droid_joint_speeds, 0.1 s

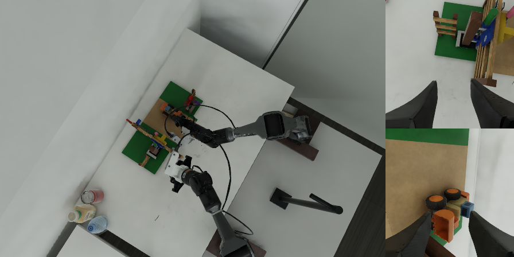R joints 39 122 -82 -69 34 5, 479 -66 77, 76 -9 -64, 64 -4 77, 44. L joints -34 95 -79 21 55 -50, 374 132 181, 50 6 -87, 13 -99 1, 39. Camera 291 131 1440, 8 -14 -99, -86 -50 0

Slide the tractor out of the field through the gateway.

[-0.03, 0.08, -0.05, -0.04, -0.03, 0.02, 0.50, 0.00, 0.00, 0.00, 0.00, 0.00, 0.00, 0.55]
